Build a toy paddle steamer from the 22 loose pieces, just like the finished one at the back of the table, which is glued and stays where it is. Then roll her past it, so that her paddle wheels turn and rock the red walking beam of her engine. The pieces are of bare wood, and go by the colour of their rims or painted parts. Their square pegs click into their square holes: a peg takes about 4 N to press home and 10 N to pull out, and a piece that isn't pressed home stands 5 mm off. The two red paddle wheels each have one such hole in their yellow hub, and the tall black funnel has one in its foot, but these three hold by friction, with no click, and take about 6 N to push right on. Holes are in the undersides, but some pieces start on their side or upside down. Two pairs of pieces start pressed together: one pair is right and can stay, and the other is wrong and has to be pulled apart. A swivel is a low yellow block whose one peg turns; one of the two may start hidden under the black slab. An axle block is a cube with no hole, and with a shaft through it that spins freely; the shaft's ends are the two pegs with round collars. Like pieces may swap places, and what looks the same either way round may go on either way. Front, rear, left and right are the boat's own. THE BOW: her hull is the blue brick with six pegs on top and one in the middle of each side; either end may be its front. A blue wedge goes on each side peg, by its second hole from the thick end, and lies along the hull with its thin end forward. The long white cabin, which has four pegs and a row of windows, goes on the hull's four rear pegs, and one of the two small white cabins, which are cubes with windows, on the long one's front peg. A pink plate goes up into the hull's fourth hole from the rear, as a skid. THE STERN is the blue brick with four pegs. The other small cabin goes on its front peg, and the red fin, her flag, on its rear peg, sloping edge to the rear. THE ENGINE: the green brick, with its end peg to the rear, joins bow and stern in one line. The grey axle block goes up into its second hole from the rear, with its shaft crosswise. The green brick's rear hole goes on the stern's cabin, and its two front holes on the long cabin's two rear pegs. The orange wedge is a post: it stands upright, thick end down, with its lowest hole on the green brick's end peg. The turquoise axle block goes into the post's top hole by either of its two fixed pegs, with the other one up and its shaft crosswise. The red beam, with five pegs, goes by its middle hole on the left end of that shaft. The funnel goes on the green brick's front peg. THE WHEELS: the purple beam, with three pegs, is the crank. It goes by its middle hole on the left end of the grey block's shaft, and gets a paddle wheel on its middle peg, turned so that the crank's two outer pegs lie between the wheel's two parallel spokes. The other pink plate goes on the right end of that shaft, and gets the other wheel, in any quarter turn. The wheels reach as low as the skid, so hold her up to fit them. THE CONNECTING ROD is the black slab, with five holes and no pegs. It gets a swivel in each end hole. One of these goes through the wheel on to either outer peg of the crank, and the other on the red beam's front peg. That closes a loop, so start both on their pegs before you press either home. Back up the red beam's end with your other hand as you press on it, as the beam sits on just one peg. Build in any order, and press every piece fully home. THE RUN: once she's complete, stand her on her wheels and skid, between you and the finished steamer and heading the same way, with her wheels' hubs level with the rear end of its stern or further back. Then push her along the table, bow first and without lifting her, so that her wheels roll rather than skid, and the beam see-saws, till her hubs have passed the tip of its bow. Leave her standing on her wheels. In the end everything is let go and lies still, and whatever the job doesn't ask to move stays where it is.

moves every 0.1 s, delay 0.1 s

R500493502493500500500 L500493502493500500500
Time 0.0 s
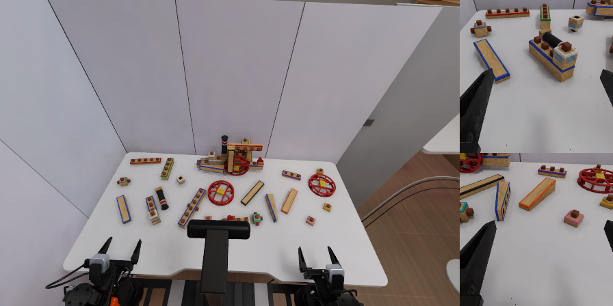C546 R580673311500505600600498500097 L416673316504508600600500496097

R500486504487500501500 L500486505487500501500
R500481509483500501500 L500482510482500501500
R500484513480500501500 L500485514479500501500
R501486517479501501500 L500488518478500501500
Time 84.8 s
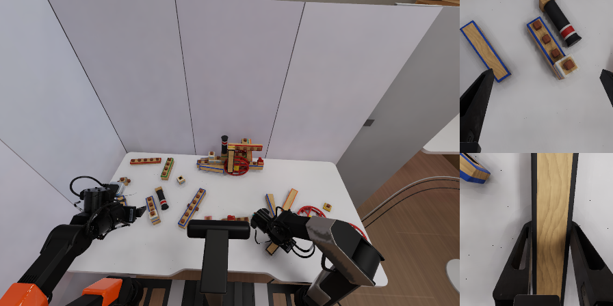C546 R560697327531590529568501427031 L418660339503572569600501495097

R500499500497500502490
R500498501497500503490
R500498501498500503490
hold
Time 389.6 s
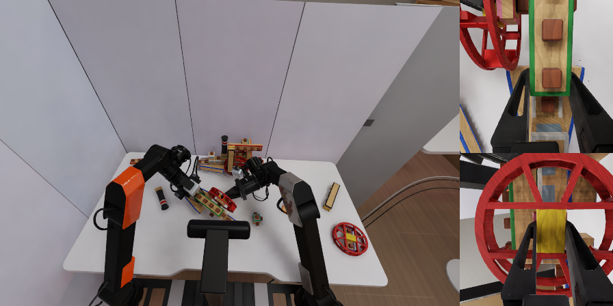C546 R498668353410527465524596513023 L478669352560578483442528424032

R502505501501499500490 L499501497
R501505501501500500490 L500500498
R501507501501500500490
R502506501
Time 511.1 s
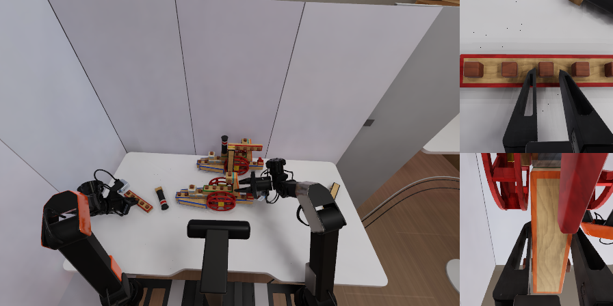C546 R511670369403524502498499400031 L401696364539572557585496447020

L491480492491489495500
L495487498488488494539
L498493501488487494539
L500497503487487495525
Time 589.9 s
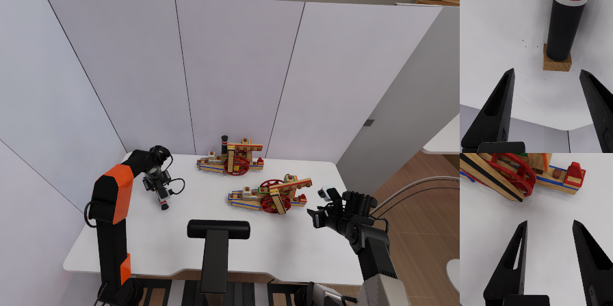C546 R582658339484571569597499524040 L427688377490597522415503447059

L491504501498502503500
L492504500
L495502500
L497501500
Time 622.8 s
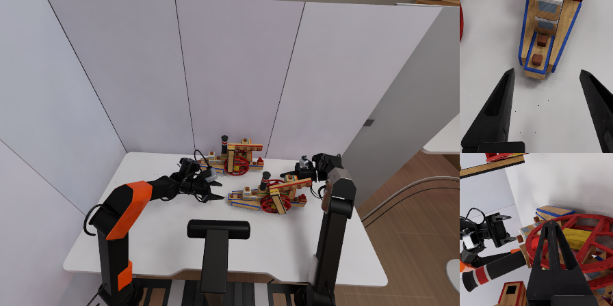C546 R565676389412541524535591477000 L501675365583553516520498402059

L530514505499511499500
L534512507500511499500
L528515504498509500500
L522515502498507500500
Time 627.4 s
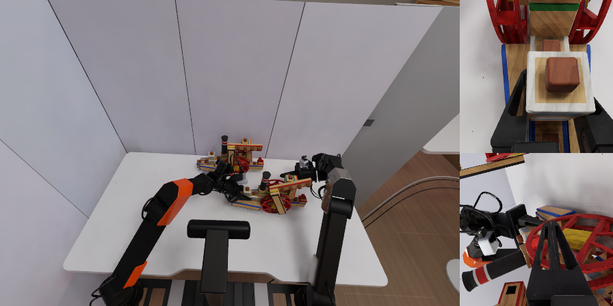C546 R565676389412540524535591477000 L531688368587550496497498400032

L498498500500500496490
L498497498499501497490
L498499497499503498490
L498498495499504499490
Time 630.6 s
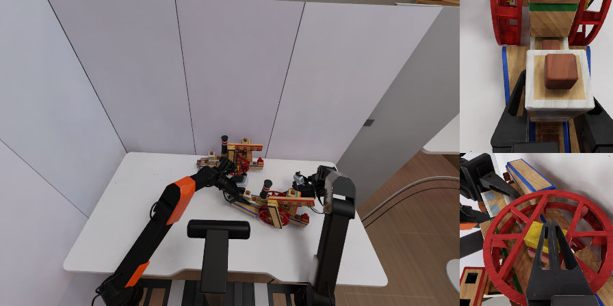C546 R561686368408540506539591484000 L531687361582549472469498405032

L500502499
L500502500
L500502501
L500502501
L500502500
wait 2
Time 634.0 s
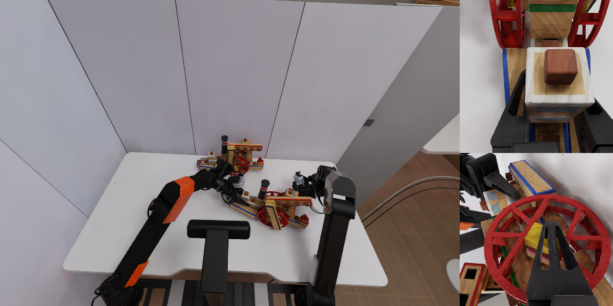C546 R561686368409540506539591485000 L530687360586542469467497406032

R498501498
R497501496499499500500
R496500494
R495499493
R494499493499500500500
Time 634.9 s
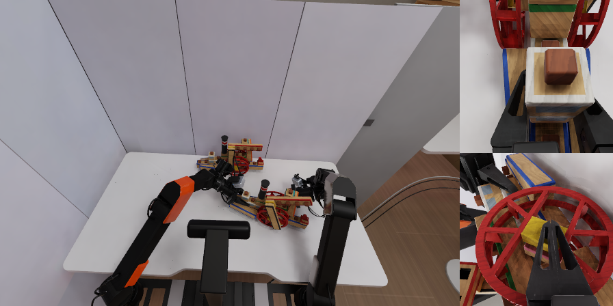C546 R558687365409541505539591485000 L530687360586542469467497406032

R498499497 L500499503501499500490
R497499496497499500500 L500500505
R497499495497499500500 L499499506502498500490
R496499495497499501500 L499499507502498500490
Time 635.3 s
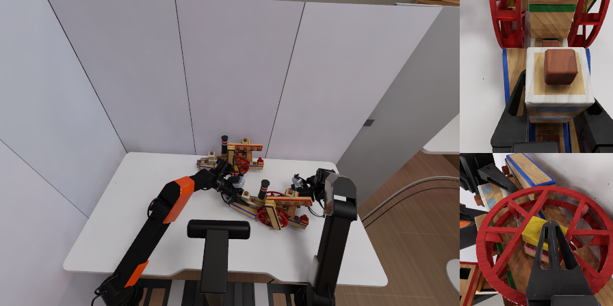C546 R558686365409541505540590485000 L530687360585542469467497406032

R496499494496499501500 L499500509502497500490
R495499493495499501500 L498500510502497500490
R495499492495499501500 L498499512503496500490
R495499492496499501500 L498500513503496500490
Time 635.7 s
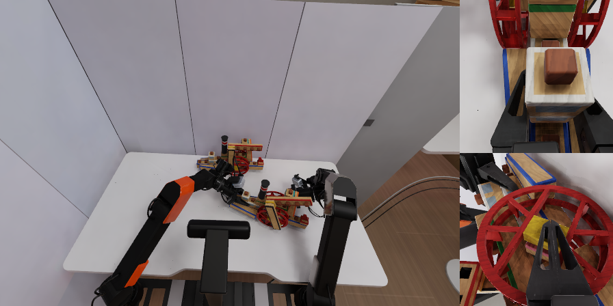C546 R558686364409541505540590484000 L530687360586541469467497406032

R495499492496499501500 L497500515503496501490
R494499492495499501500 L497499516504495501490
R494499491494499500500 L497500518504495501490
R493499490494498500500 L496500519504494501490
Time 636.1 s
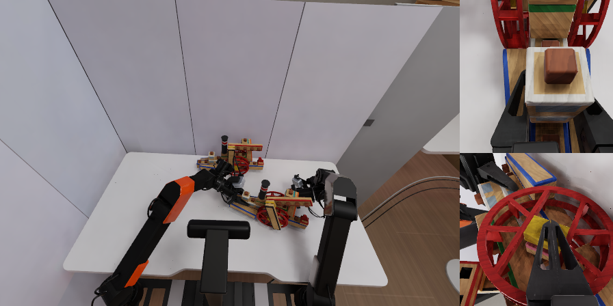C546 R558686364409541505539590483000 L530687360586542469467498406032

R493499489495498501500 L496500521505494501490
R493499489495498501500 L496499521505494500490
R493499489494498501500 L496499520505494501490
R493499490494498500500 L496499520505494501490
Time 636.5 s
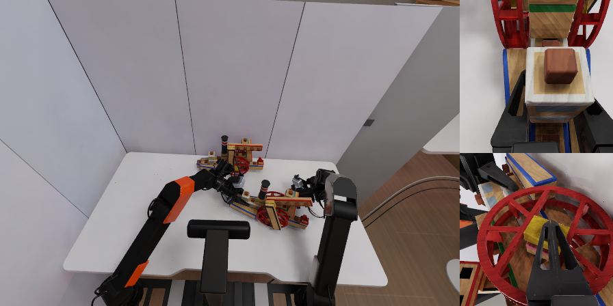C546 R558686364409541505539590483000 L530687360586542469467498406032

R493499490494498500500 L496499520505494501490
R493499490494498500500 L496499520505494501490
R493499490494498500500 L496499520505494501490
R493499490495497500500 L496499520505494501490
R493499490495497501500 L496499520505494501490
R493499490494498501500 L496499520504494501490
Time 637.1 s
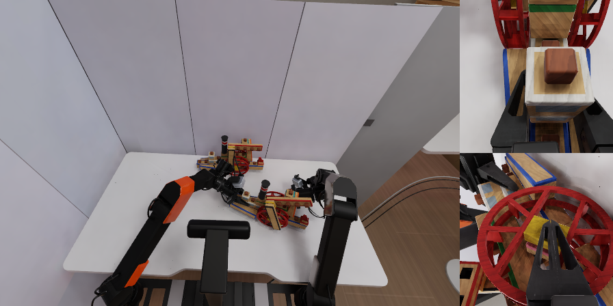C546 R558686364409541505540590483000 L530687360586542469467498406032

R493499490493498501500 L496499520504494501490
R493499490494498501500 L496499520505494501490
R493499490494498501500 L496499520505494500490
R493499490494498501500 L496499520505494500490
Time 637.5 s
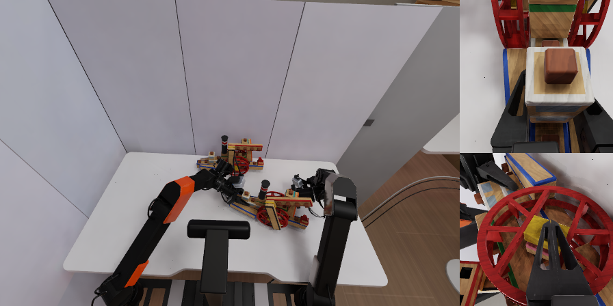C546 R558686364409541505540590484000 L530687360586542469467498406032

R493499490494498501500 L496499520504494501490
R493499490494499501500 L496499520504494501490
R493499490494499501500 L496499520504494501490
R493499490494498501500 L496499520504494501490
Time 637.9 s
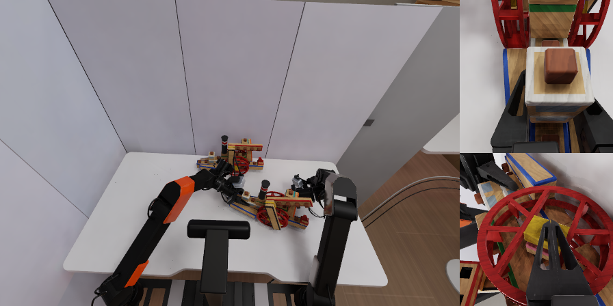C546 R558686364409541505539590484000 L530687360586542469467498406032

R500500500500500500500 L500500500500500500490
hold
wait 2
R503498509
R507496520
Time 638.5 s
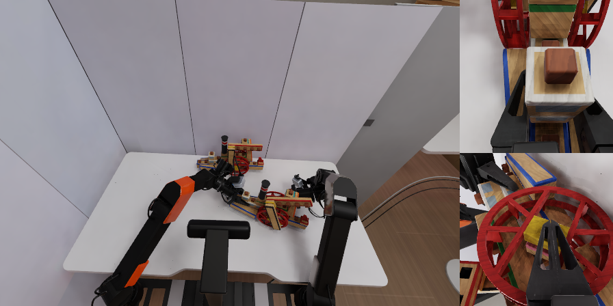C546 R558685364409541505539590483000 L530687360586542469467498406032

R510502528497503498500
R510512530492506497500
R514515518489509494516
R518514507489511491516 L499500500500499500490
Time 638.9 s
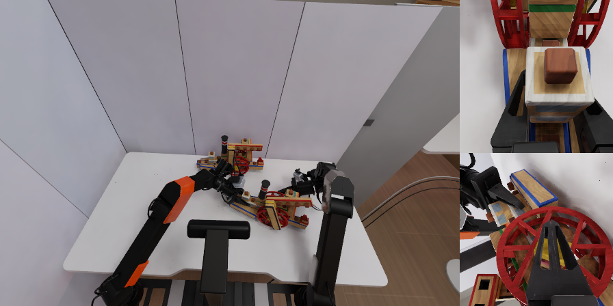C546 R562687374411546507542586473004 L530687360586542469467498406032

R522506502494510487512 L499499499500497499490
R524496503500507484500 L499498498500497499490
R518490509508502484500 L499497495500497499490
R513488515512498484500 L499497493499497499490
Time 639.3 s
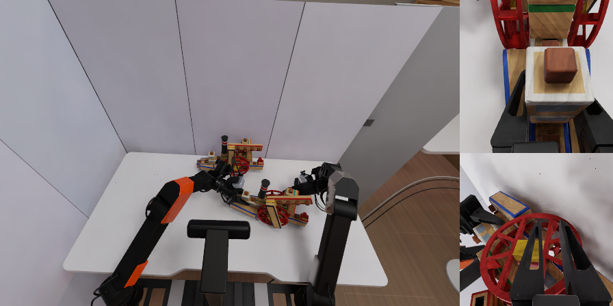C546 R570690374423563512555575464015 L530687361587541474472499404032

R507486518514495485500 L498499491499496499490
R502485520515493487500 L499499488498496499490
R498485520516492488500 L499499485498496500490
R498485520515492488500 L500498483498497499490
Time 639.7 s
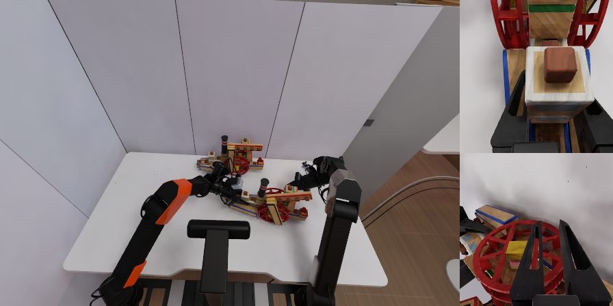C546 R573686380434573518570569479015 L529687362590540483481501402032

R496484520515491489500 L501498480498497499490
R495482521516491489500 L502498480498498500490
R494482520515492490500 L503499477497499500490
R493481520515492490500 L505499477498499500490
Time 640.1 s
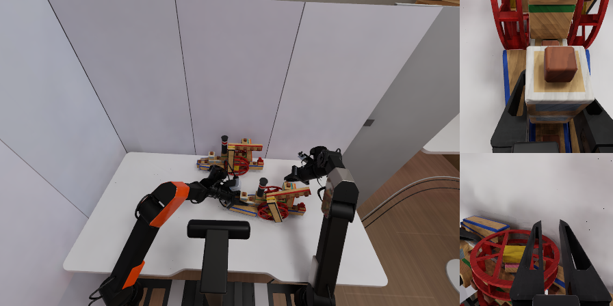C546 R571680388443578526581559501015 L528687361591540492491500400032

R494478521516493489500 L506499476498499500490
R494476521516494489500 L506499476498499500490
R506480515511502492500 L506498477498500499490
R519485509506510496500 L507498477499500499490
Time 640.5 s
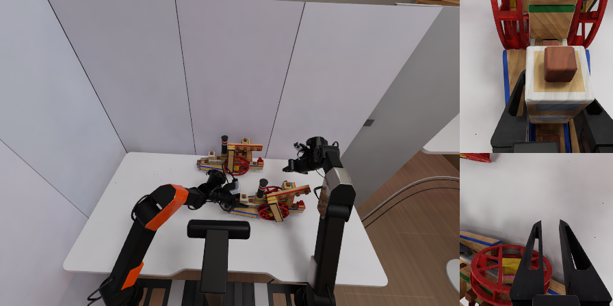C546 R570671396454579539589542519015 L528687359592540500501500400032

R527497498497515501500 L507499478498501500490
R528503490493516505500 L507500478498502500490
R526510486490515507500 L507500480498503500490
R524512484490515507500 L506500481498504500490
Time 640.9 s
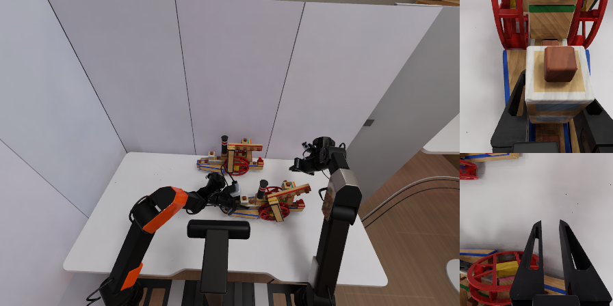C546 R578672394459581542589546499015 L528687357591540505505500400032

R522512483490515508500 L507500482498505499490
R520512482490514508500 L507500482498505499490
R519511481490514508500 L506501482498505500490
R518512481489514508500 L506501482498505500490
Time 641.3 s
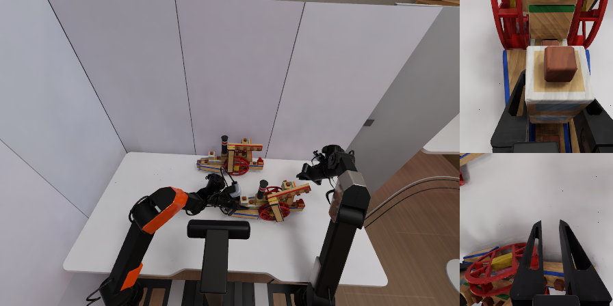C546 R587678387458582538581553474015 L528687357592540505506500400032

R516511480489514508500 L506500484499505500490
R515511479489515509500 L504500489499503500490
R514511478489515509500 L501500496
R513511478490514508500
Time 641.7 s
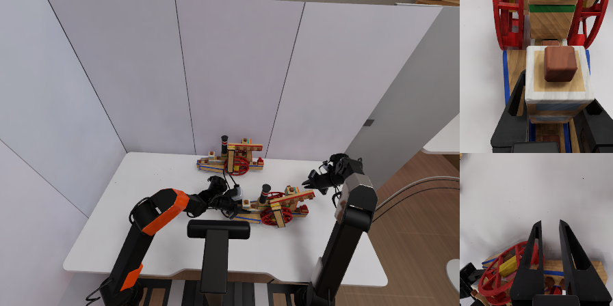C546 R592683379455583533567556450015 L530687352592540501501499400032

R512510478490514508500 L499500502
R510509478490515509500
R509509478490515509500
R509509478490514509500
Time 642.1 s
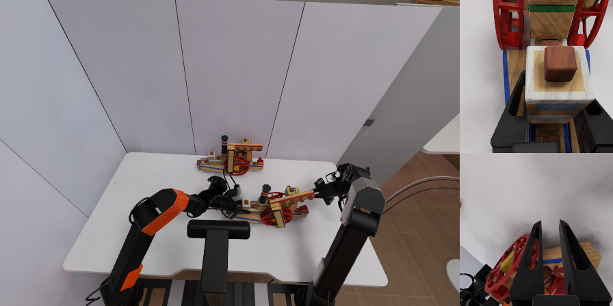C546 R597688369451582529545553428015 L530687352592540501501499400032

R508508478490514509500
R507508477490515509500
R504507477490514509500
R503505479491513508500
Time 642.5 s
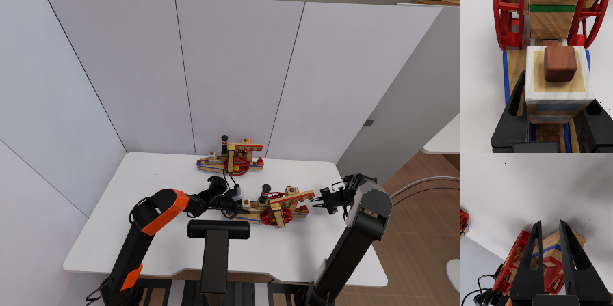C546 R599691361447580528526546415015 L530687352592540501501499400032

R502503487495509505500
R501502489496507505500
R500502490496507505500
R501502489495508505500
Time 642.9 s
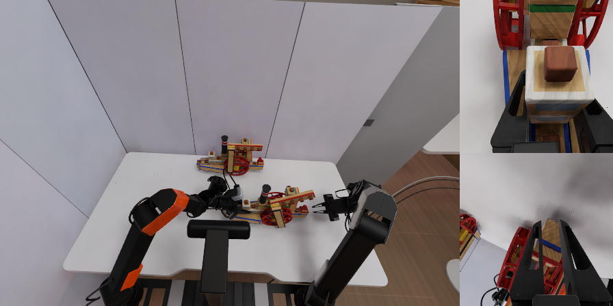C546 R599693355444578527512540409015 L530687352592540501501499400032

R500501491496506504500
R500500496499504502500
R498500497499503502500
R497500496499503502500
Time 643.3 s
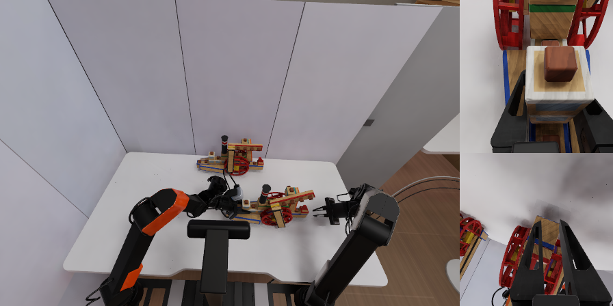C546 R599694352442577527504536407015 L530687352592540501501499400032

R497500496498504502500
R496500496498504502500
R498500498
hold
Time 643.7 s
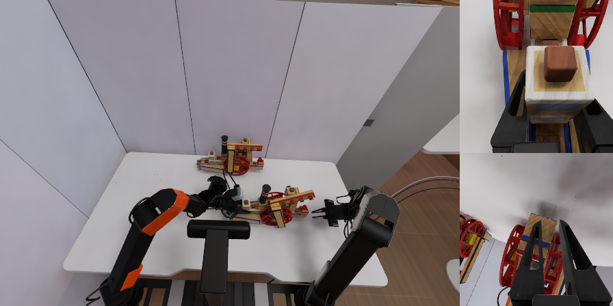C546 R597694350441576527499533405015 L530687352592540501501499400032

hold
R501499501
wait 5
L500500501
L500500501500500500514
L500500501500500500508
L500499501501500500507
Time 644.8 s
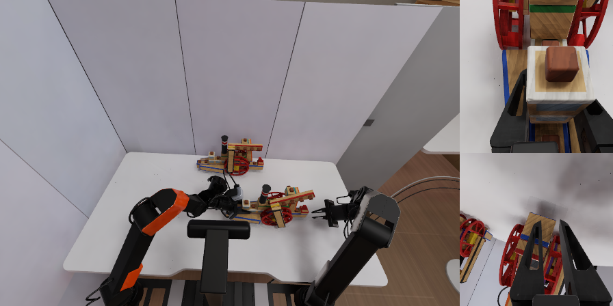C546 R597694350442576528498533406015 L529687352591540500501498400040

L501498501
L501498501
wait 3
L488495500
L477490500
L466487502500498500500
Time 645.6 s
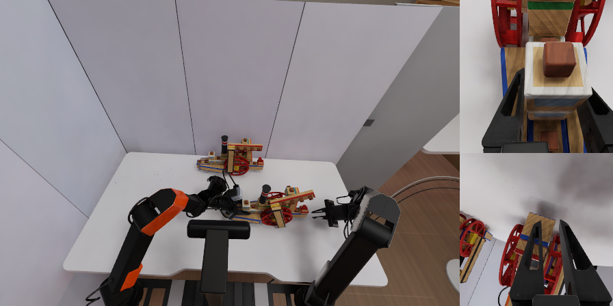C546 R597694350442576528498533406015 L528687352591540500501498400040

L461487503500497500500
L462489502
L462490501501496501500
L461490501501495501500
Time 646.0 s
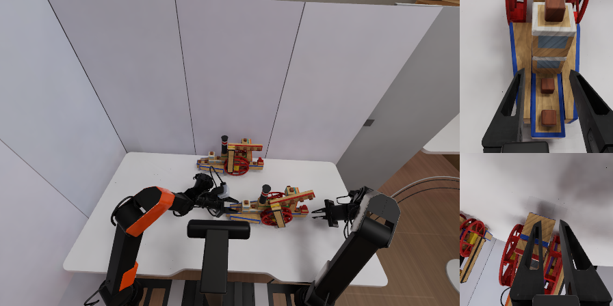C546 R597694350442576528498533406015 L515684353591541502503498400040

L459490500500494501500
L472491501500496501500
L472491500500496501500
L467490500500495501500
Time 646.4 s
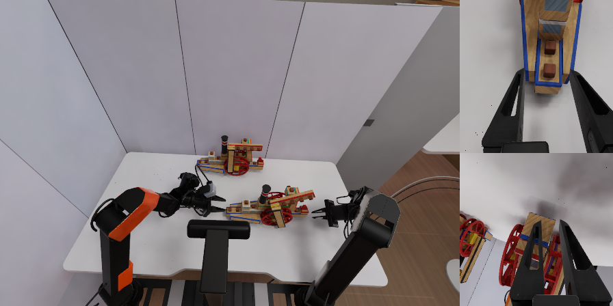C546 R597694350442576528498533406015 L502682353590543507509498400040

L459491501500493502500
L472491501501495501500
L473490500500494501500
L467490499499493501500
